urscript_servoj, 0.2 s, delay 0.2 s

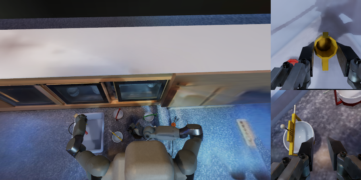R joints -15 54 -70 103 75 -17 20, 335 97 183, 26 63 -74, 76 -60 -25, 22. L joints 30 -48 17 -32 -108 30 -32, 470 599 24, 16 21 -96, 80 -60 0, 31. Camera 37 43 1508, 50 -3 -87, -5 -100 1
servoj([-0.2649, 0.9467, -1.2285, 1.7979, 1.3160, -0.2984, 0.3491]) # right
rq_move(199) # right
servoj([0.5257, -0.8299, 0.3005, -0.5657, -1.8937, 0.5286, -0.5655]) # left
rq_move(177) # left

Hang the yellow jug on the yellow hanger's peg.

rq_move(198) # right
servoj([0.5664, -0.7475, 0.2688, -0.7336, -1.9506, 0.5508, -0.6650]) # left
rq_move(255) # left
